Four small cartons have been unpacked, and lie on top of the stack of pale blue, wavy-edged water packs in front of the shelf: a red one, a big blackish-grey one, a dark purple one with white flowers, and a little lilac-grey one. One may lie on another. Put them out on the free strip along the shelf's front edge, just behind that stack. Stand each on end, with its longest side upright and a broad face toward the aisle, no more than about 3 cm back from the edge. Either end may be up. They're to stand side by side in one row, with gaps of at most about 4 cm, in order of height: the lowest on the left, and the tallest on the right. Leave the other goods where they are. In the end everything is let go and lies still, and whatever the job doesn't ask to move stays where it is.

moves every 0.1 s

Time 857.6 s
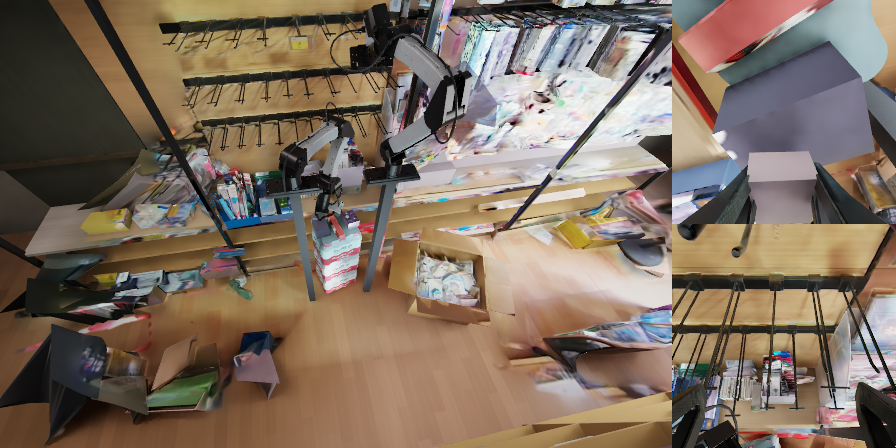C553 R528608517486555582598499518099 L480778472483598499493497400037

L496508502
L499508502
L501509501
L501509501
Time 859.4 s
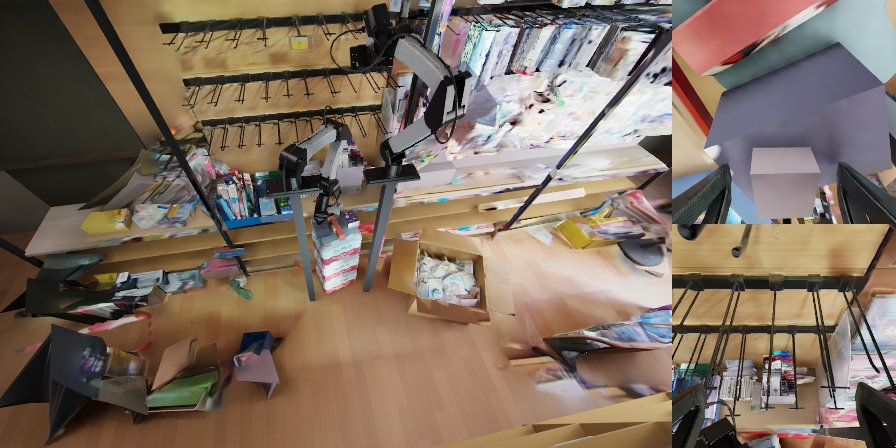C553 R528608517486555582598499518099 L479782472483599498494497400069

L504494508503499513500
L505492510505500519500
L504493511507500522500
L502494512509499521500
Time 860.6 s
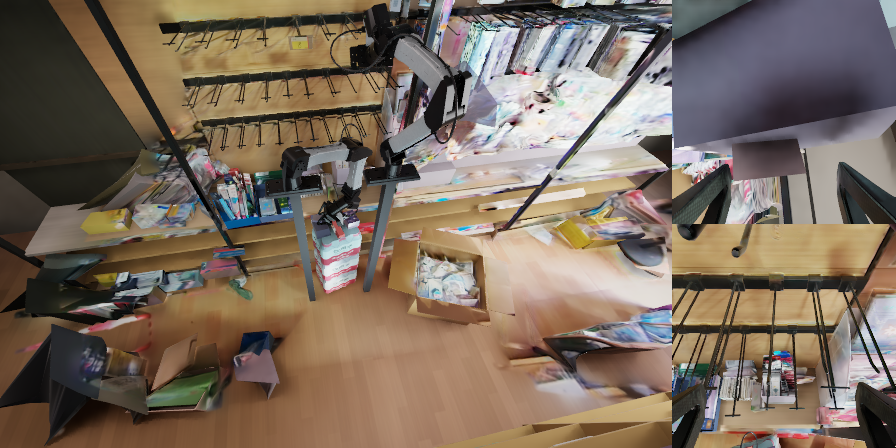C553 R528608517486555582598499518099 L478780471428569497496491401069

L501499509510502514500
L502500508508502510495
L503502508508503506495
L502503507506503504493
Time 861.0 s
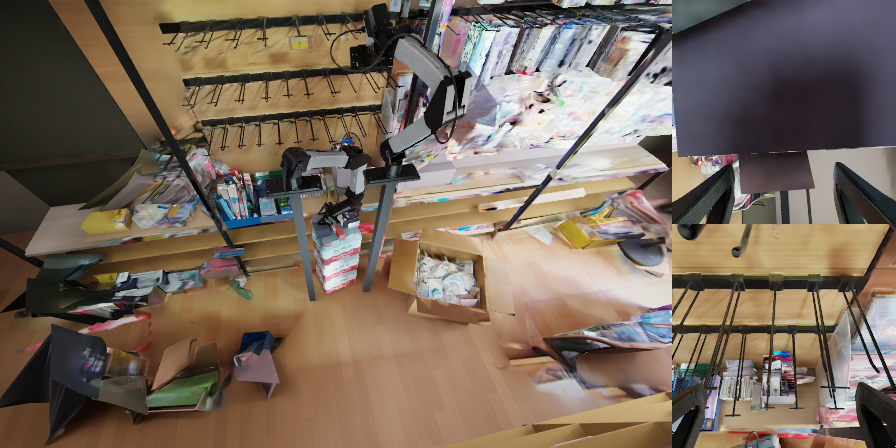C553 R528608517486555582598499518099 L478781472420561499497495400063

L501503505505503503495
L501502504504503503500
L501499504503503503500
L502497504503503502500
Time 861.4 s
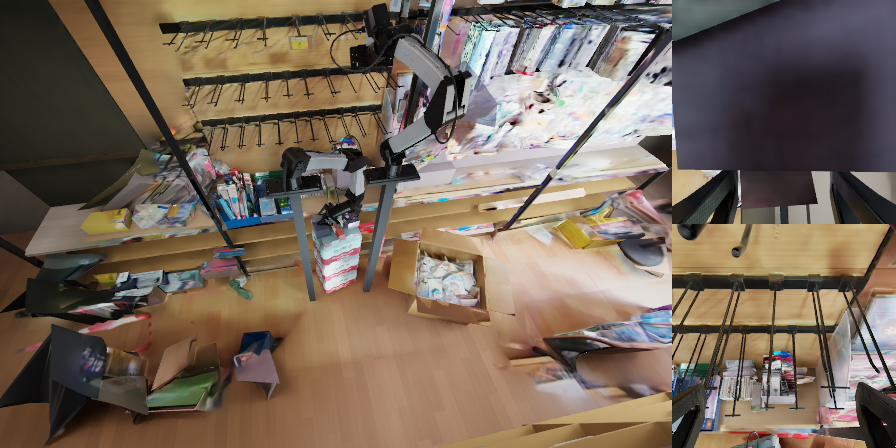C553 R528608517486555582598499518099 L478783472420560500497496400060

L502497505503504502500
L502497504503504502500
L502497504503504502500
L501497504502503501500
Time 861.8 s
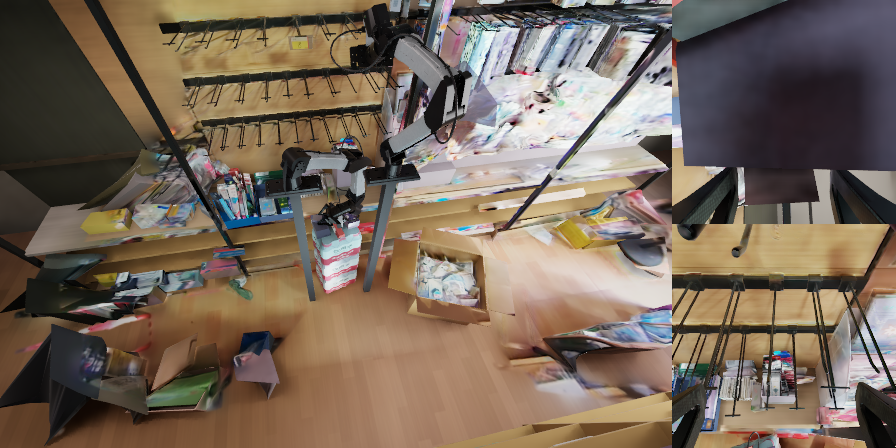C553 R528608517486555582598499518099 L478783472419559502496497400060

L500498503
L500498502
hold
hold
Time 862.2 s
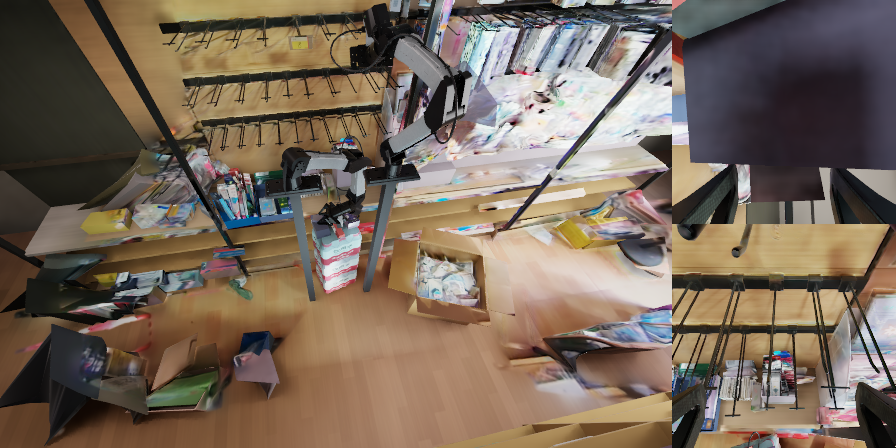C553 R528608517486555582598499518099 L478782473419559504494499400060

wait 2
L500499500500499500495
L500499500500499500495
L500499500500500500492
L500499500500500500492
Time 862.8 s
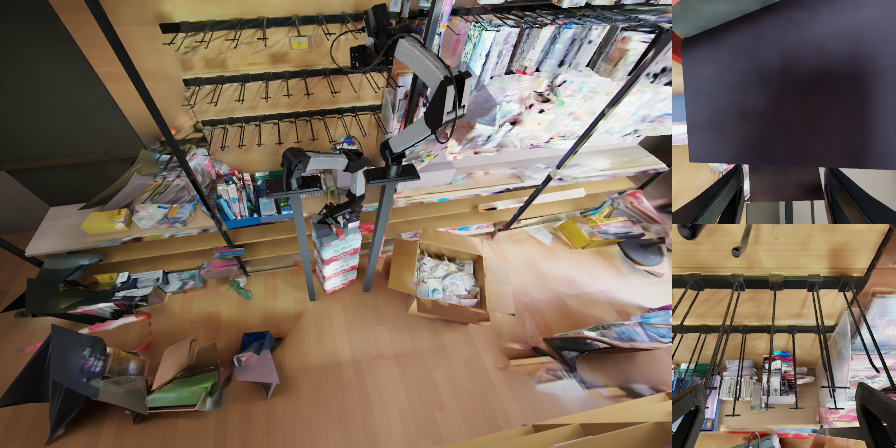C553 R528608517486555582598499518099 L478782473419558504494498400051

L500499500500500500492
L502500501500500500492
L502500501500500500492
L502500501500500500492
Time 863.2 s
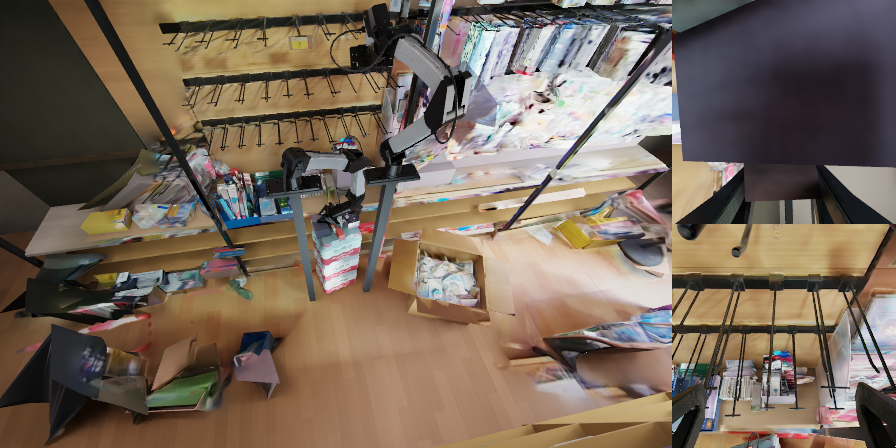C553 R528608517486555582598499518099 L477782472418558504494498400039

L503501502501500499492
L503501502501500499492
L503501502501500499492
L503501502501500499495
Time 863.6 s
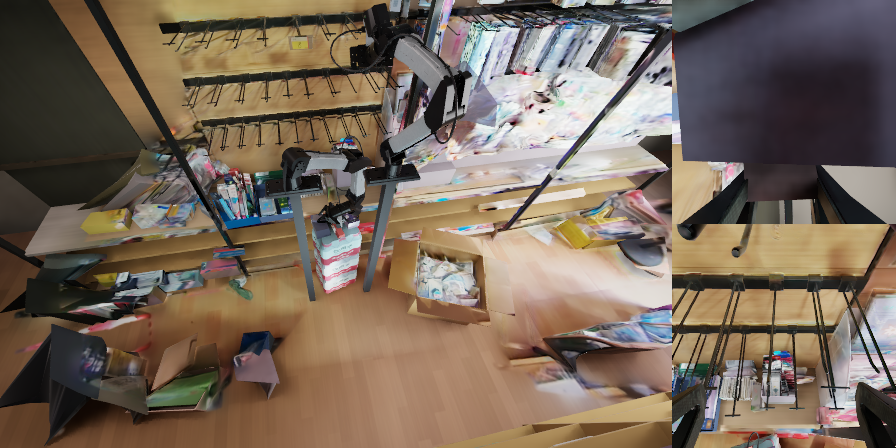C553 R528608517486555582598499518099 L477782472419558504494498400036

L503501502500500499506
L506493504501500499500
L510486506501500498500
L511473511504499496500
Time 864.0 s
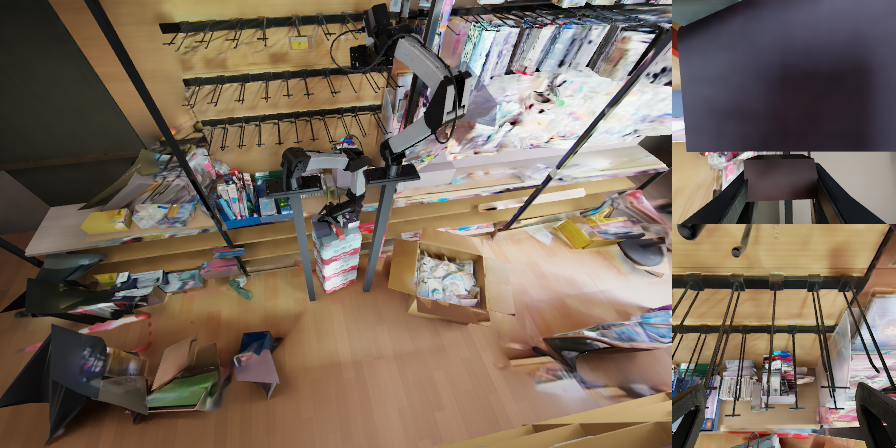C553 R528608517486555582598499518099 L478780473419558504494499400036

L514464517507497494500
L515465526512494492500
L514473533516492490500
L507480534519489489500
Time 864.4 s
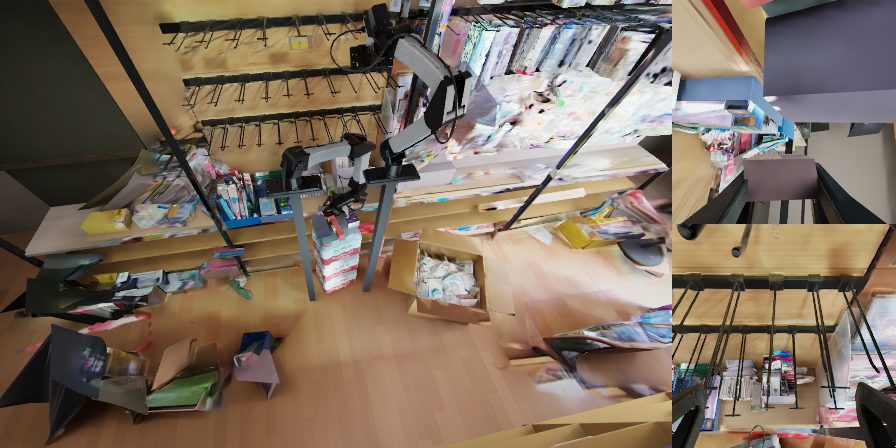C553 R528608517486555582598499518099 L485771481426567509500513401036

L501483531519488490500
L497486528519488491500
L496489527519488491500
L493492524519487490500
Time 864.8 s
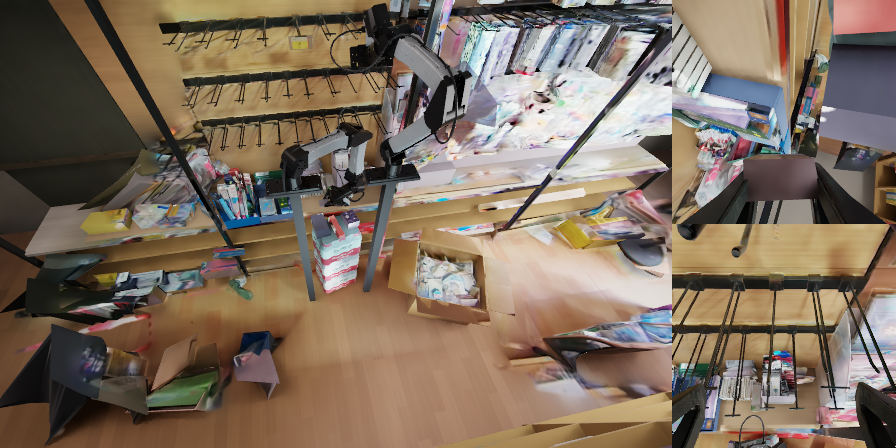C553 R528608517486555582598499518099 L486769490435574515515532407036

L492493522519487490500
L490496519519488490500
L490498517519488490500
L483506508519489490500
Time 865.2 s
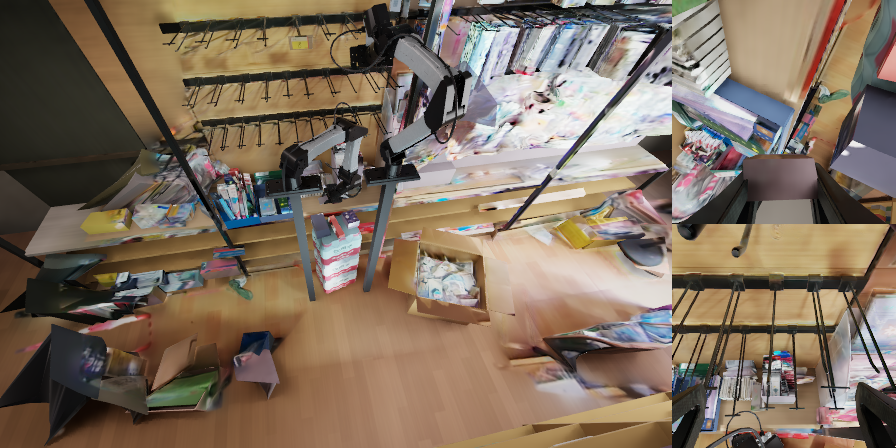C553 R528608517486555582598499518099 L485771496444579524532548418036

L477512501519489490500
L477511498518490491500
L475512494517491492500
L474512489515492493500
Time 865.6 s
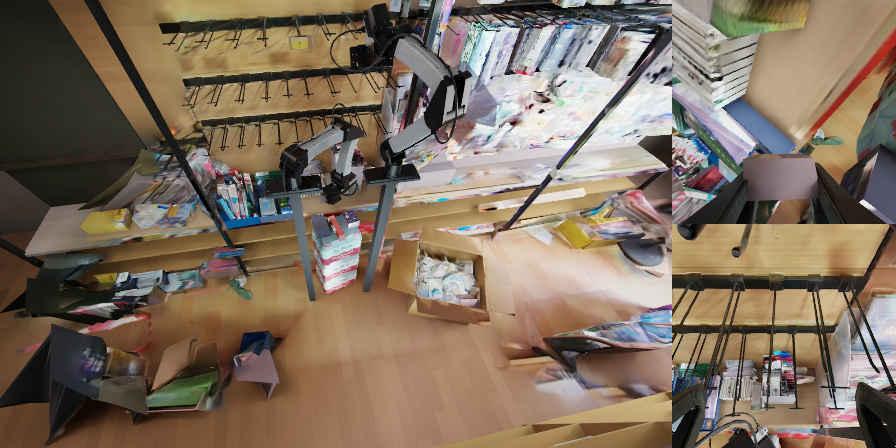C553 R528608517486555582598499518099 L485774501457580541549559436036

L474511487514492493500
L475509488515492493500
L477507490515492492500
L477504489515492491500
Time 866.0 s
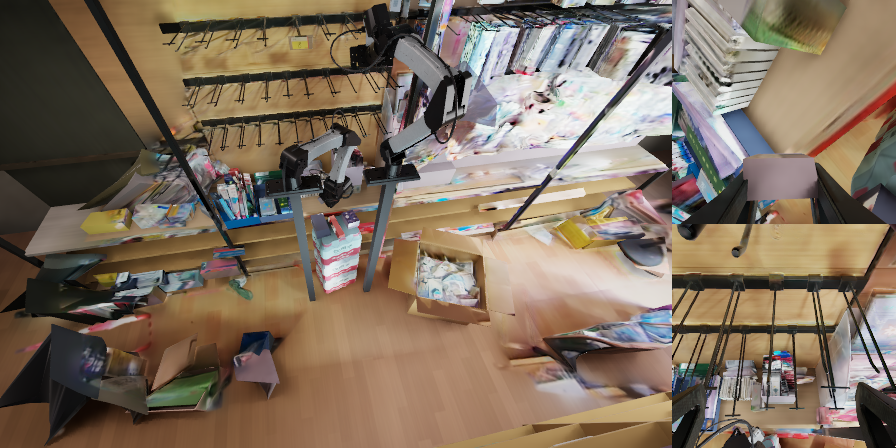C553 R528608517486555582598499518099 L484776503466576556563562453036

L478502489515492491500
L478501488514492491500
L478501488513492490500
L478500489512491489500
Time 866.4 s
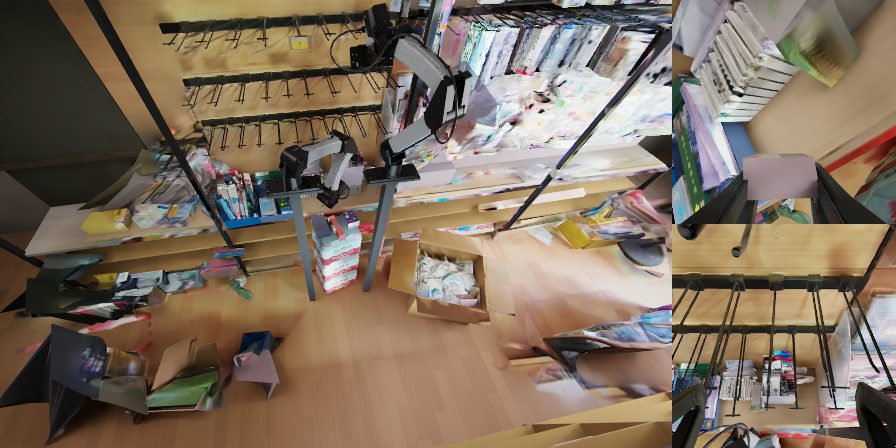C553 R528608517486555582598499518099 L484775505476568570576558470036

L478500489511490488500
L481501492510490487500
L484502495510490485500
L484506497508488483500
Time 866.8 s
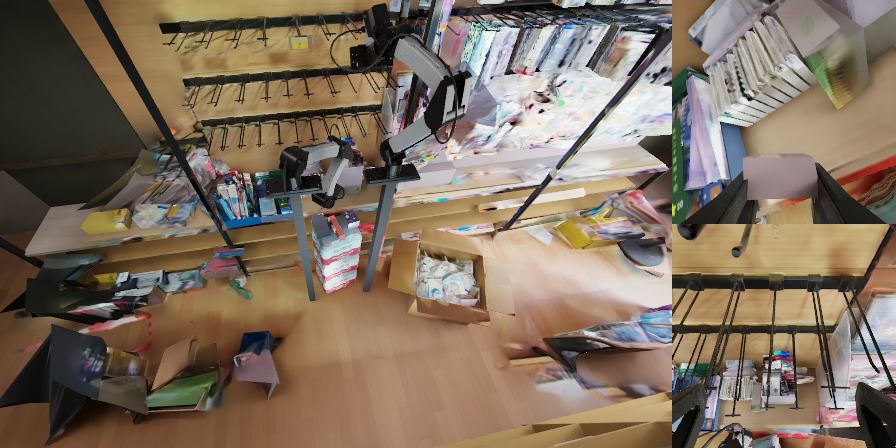C553 R528608517486555582598499518099 L482774505480561577586549484036

L486510497506488481500
L489516500502487479500
L490522500499487478500
L491527500494487477500
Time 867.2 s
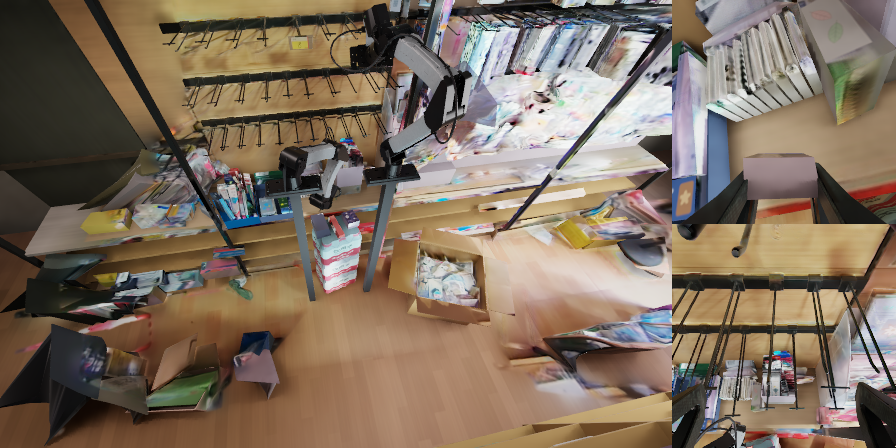C553 R528608517486555582598499518099 L479777507482560578595531499036

L492532498491487477500
L495532499488487478500
L499531501487487478500
L500527500487488480500
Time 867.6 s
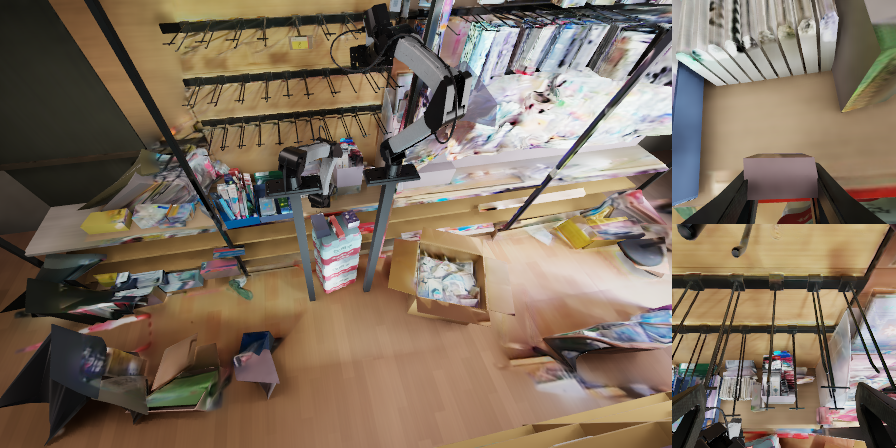C553 R528608517486555582598499518099 L477788508483574565599511512036

L502523503489489482500
L502518500493492487500
L502513499497495491500
L500512495497498495500
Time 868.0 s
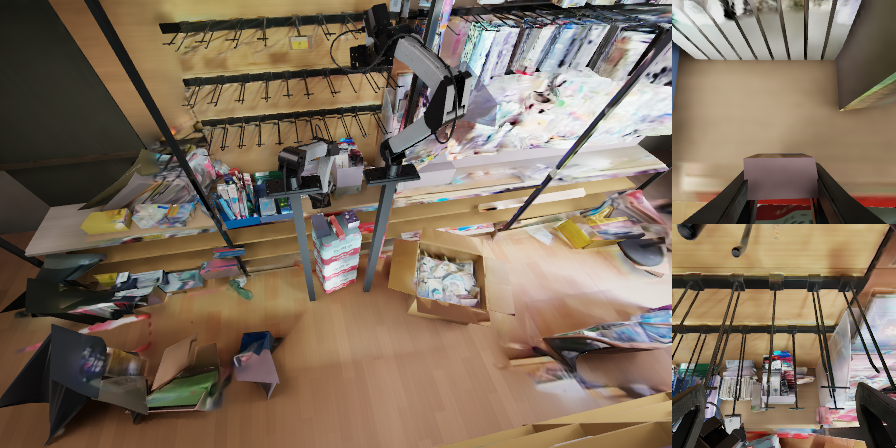C553 R528608517486555582598499518099 L478793510488580559598500520036

L495514488496499498500
L491515483495499499500
L491515483496499500500
L492515486497499500500
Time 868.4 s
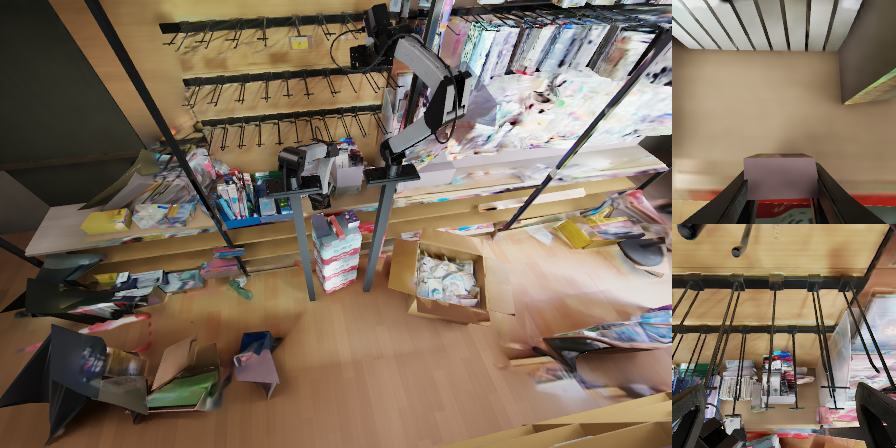C553 R528608517486555582598499518099 L478795509488581558598500520036

L493515489
L493512490
L493509489497499500500
L493507489497499500500
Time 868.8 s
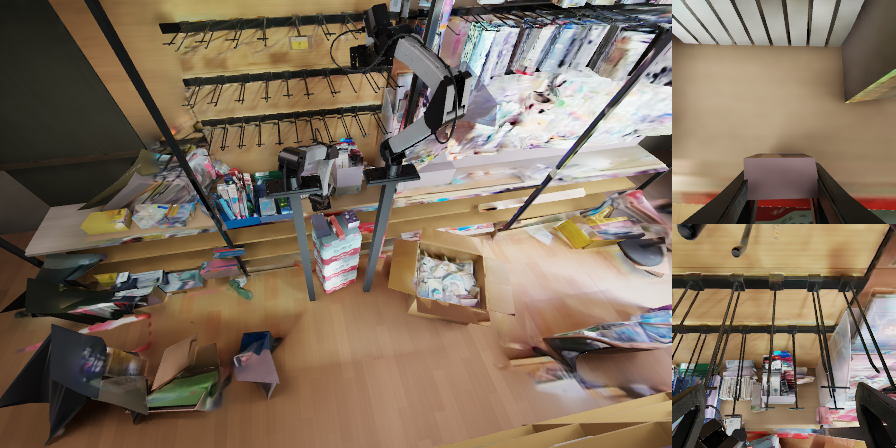C553 R528608517486555582598499518099 L478797509488581558598499521036

L493507490
L493507490
L493506490
L494505490
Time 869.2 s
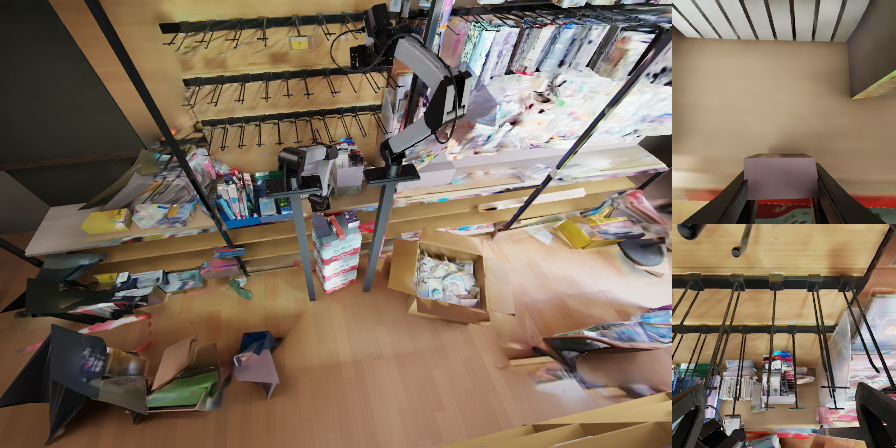C553 R528608517486555582598499518099 L477798507488581557598499521036

L497503493
L498502496
L499501497
L499501497
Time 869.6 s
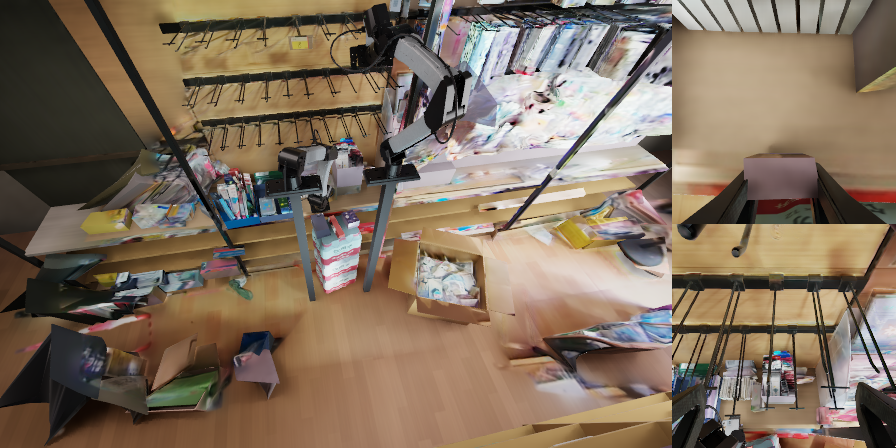C553 R528608517486555582598499518099 L477799506488582556598499521036

hold
hold
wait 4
L499500499500500500534
L499500499500500500534
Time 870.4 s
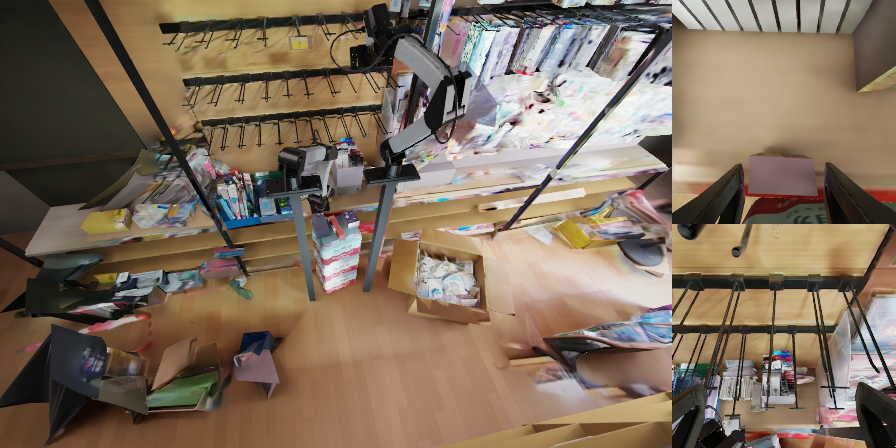C553 R528608517486555582598499518099 L477799506488582556598499521060

L499500499500500500517
hold
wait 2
L503493506
L505487511502500500500
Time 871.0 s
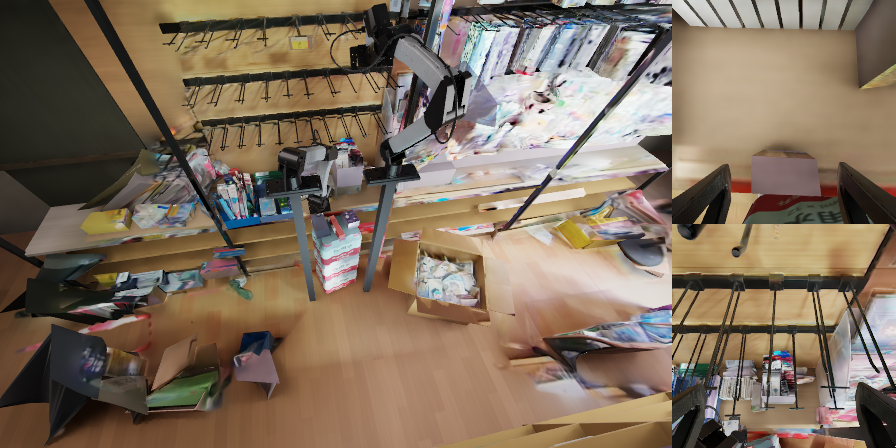C553 R528608517486555582598499518099 L476799505488583555598500521069

L507475511
L510462517504501498500
L514457518508506499500
L516460515510512501500
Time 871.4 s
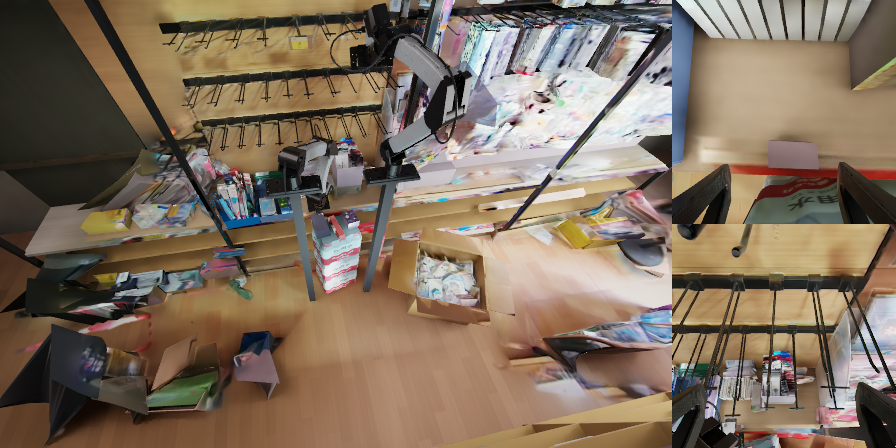C553 R528608517486555582598499518099 L475790504489581557598499520069

L511461499509518505500
L508459486506523509500
L503455475500523511500
L501451472495521511500
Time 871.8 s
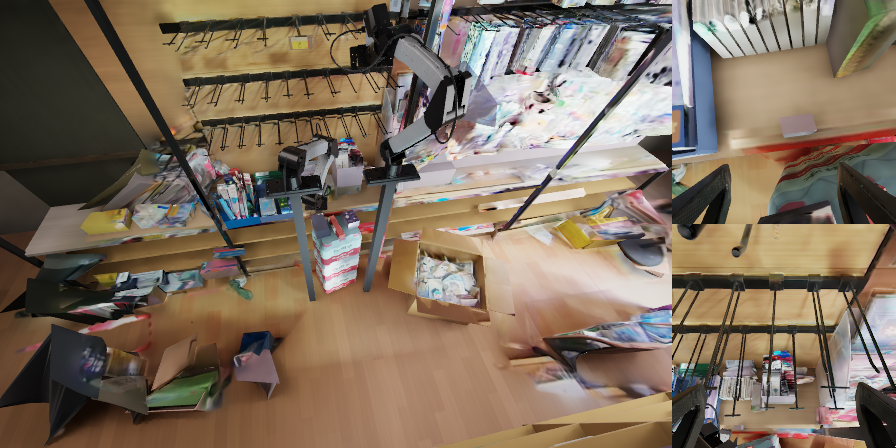C553 R528608517486555582598499518099 L473778494493579560600506503069

L502457475489513508500
L503466478486506505500
L508478492491502502500
L510485494491497499528
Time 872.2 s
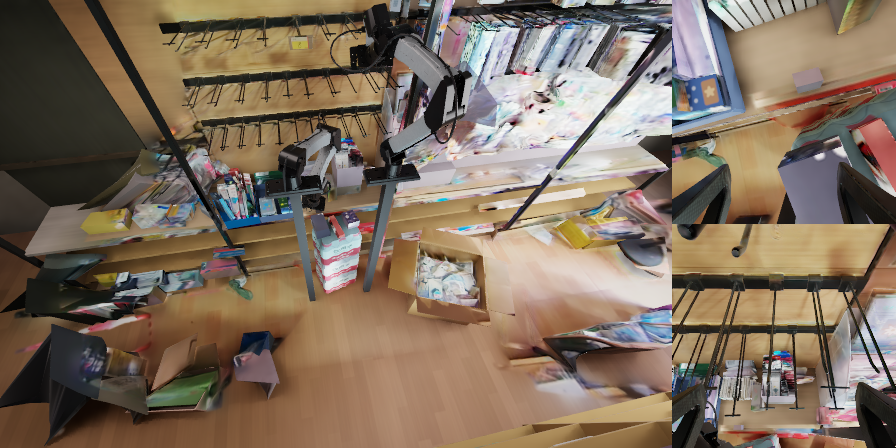C553 R528608517486555582598499518099 L471769483489588546599515495077

L510489489488493499528
L517490491487488497513
L526492500489485496500
L538495508490484494500
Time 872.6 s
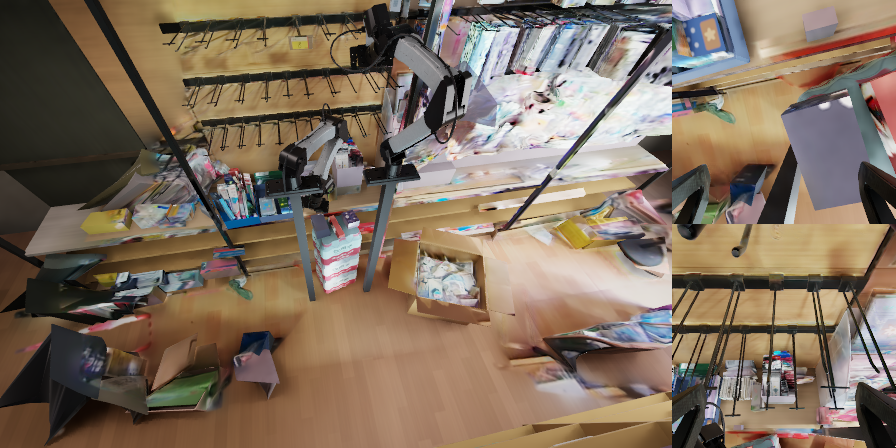C553 R528608517486555582598499518099 L471768473480595522598520500097

L548498514492483493500
L558500521495484491500
L562501524497486490500
L560501523497488490500
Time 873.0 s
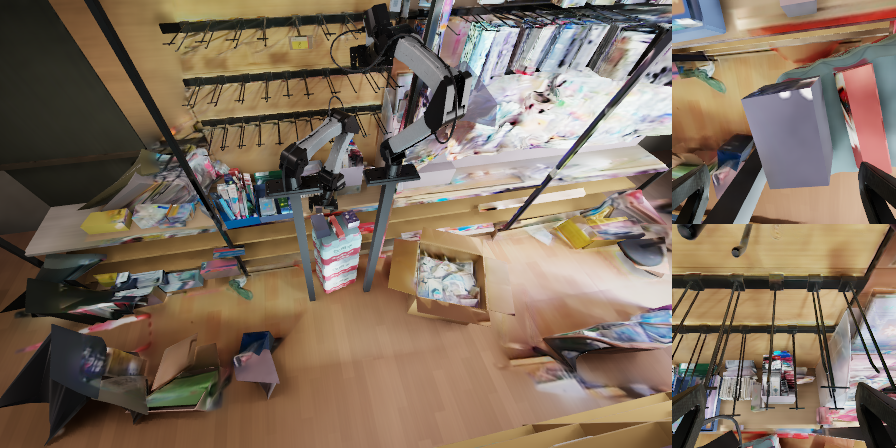C553 R528608516486555582598499518099 L483770474479598507597520511097

L560504521495489490500
L561506520494490489500
L562507519494492489500
L559507519494493488500
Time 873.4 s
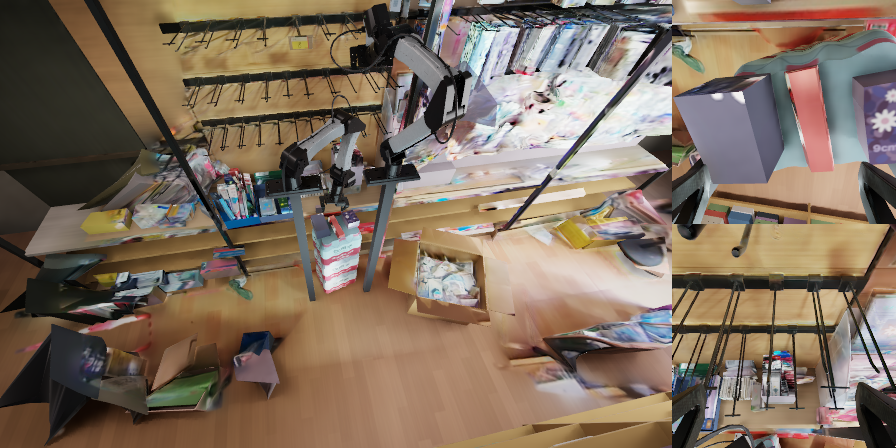C553 R528608516486555582598499518099 L498773479485599496597515518097

L555508519493493488500
L551510517491493488500
L543512518489492488500
L536511520490491487500
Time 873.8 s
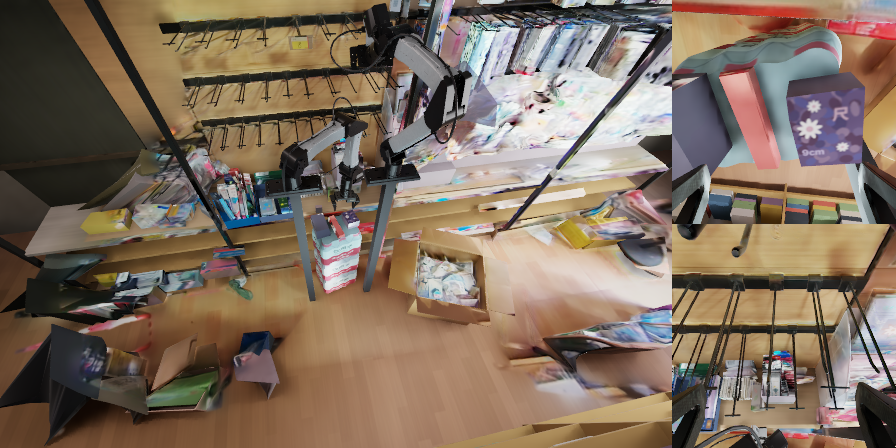C553 R528608516486555582598499518099 L512776485495599486597508524097

L529509521491491488500
L518507520492490490500
L512507517493491491500
L508506514494492492500
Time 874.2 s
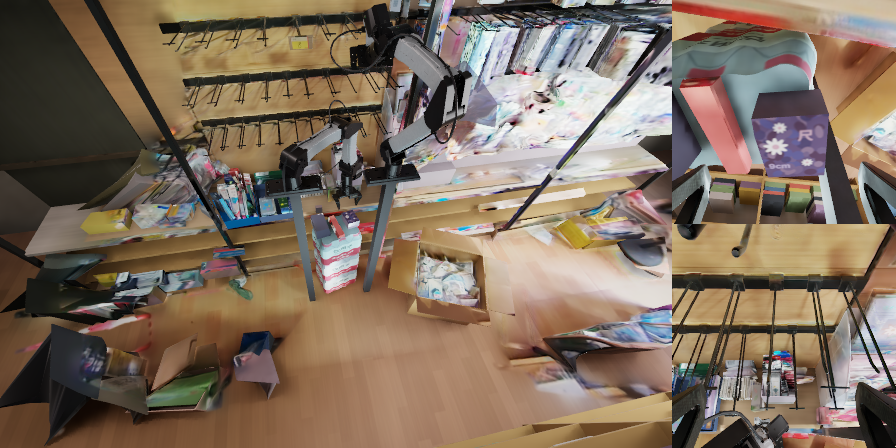C553 R528608516486555582598499518099 L516779491505598479594502533097

L506506510495494494500
L506506508496495495500
L506506507497496496500
L506507504498498497500
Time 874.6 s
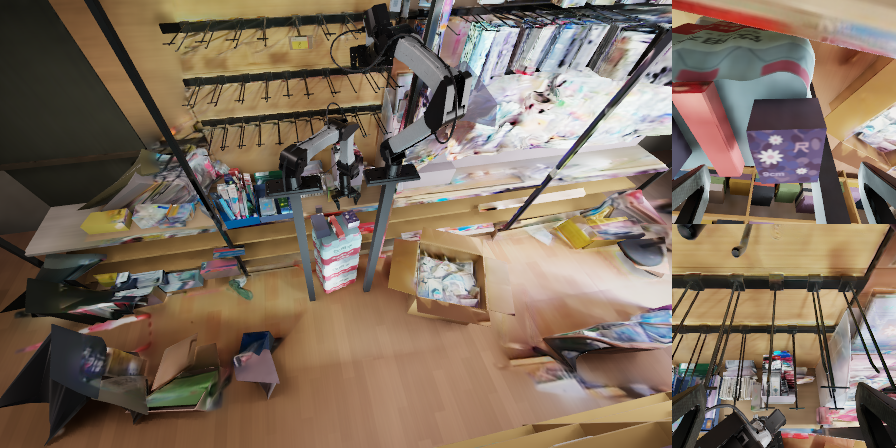C553 R528608516486555582598499518099 L516782492510596475593501538097

L506507503499498498500
L506507501
L506504502
L507501503
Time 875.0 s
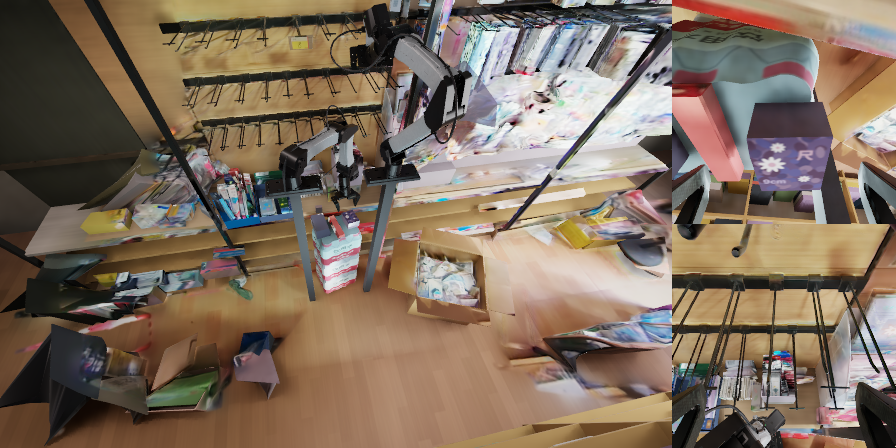C553 R528608516486555582598499518099 L516784492510596474592501539097

L507499504
L508499505
L507499504
L506499503
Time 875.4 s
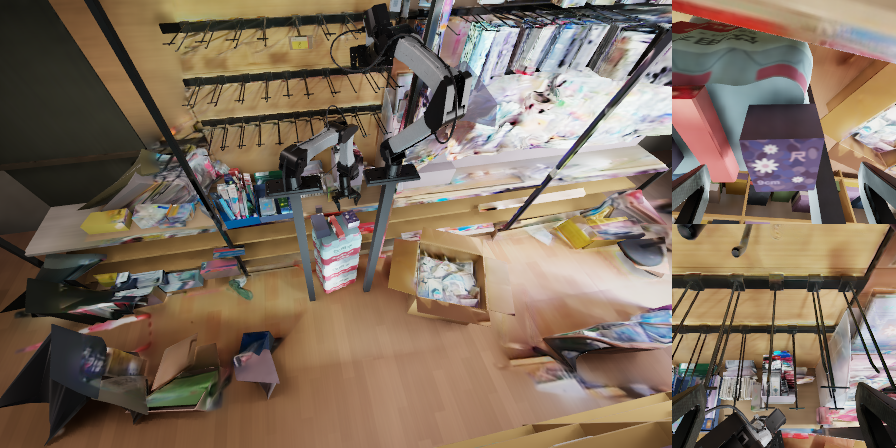C553 R528608516486555582598499518099 L517784493511596475592500539097

L503500500
hold
hold
hold
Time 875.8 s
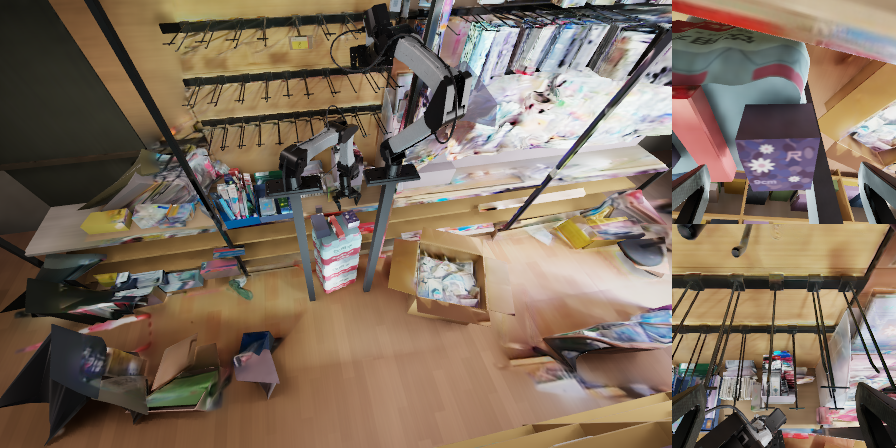C553 R528608516486555582598499518099 L517783493512596475592499540097

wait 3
L503505495499501499500
L505511490498502499500
L504517488497501499500
L504520486497501499500
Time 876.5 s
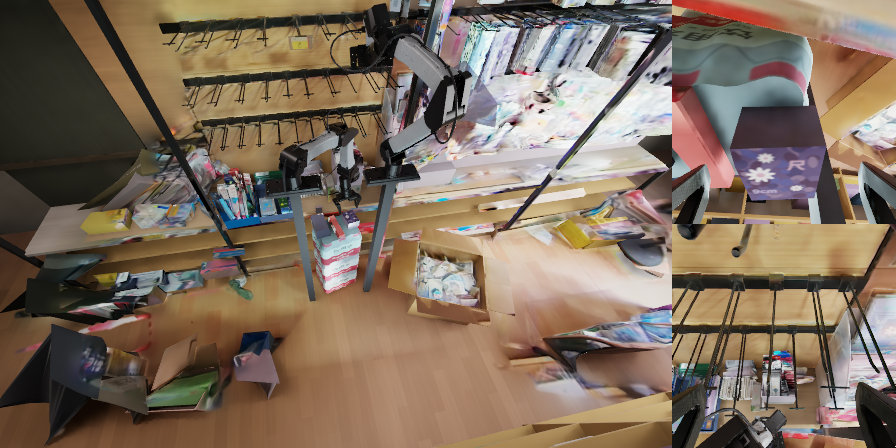C553 R528608516486555582598499518099 L518788491512595473592499539097

L504519490
L504517494498501499500
L504512497499501499495
L504509499500501499495
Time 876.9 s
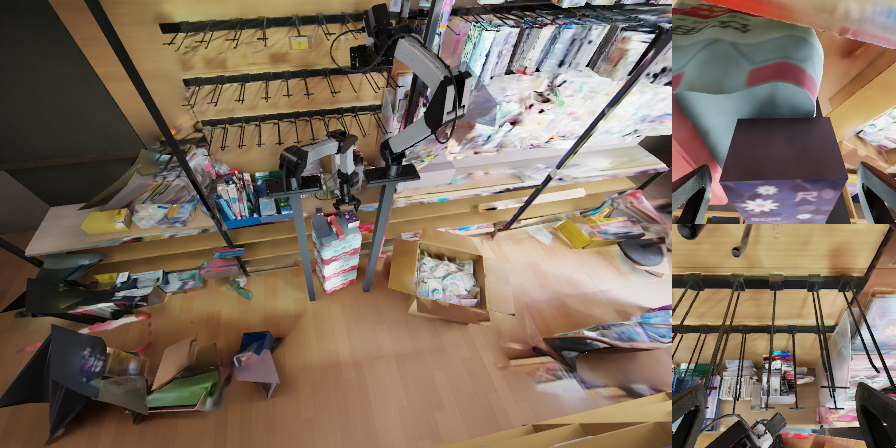C553 R528608516486555582598499518099 L518794489513595471592500539094

L503506499500501499490
L503504499500501499491
L502502499500501500490
L502500499500501500490
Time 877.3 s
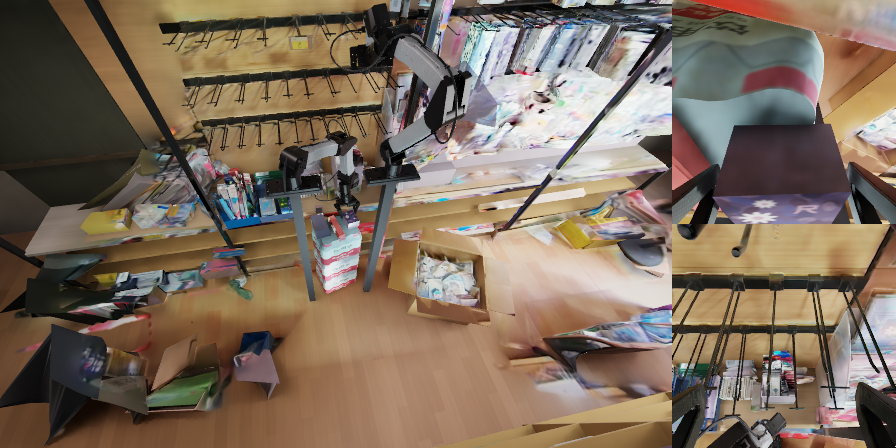C553 R528608516486555582598499518099 L518795489513595471592500539079

L502500499500501500490
L502500499500501500490
L502500499500501500490
L502500499500501500490
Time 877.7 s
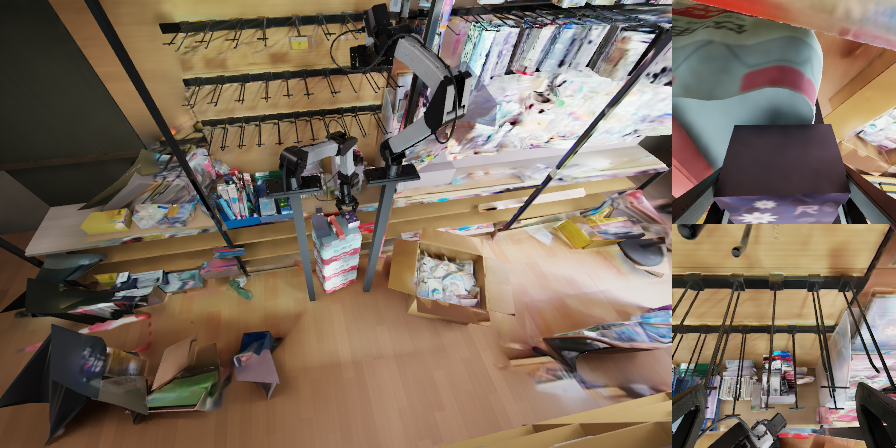C553 R528608516486555582598499518099 L519795489513595471592500539067

L501500499500500500490
L500500500500500500495
L500500500500500500495
L502492505501499499495
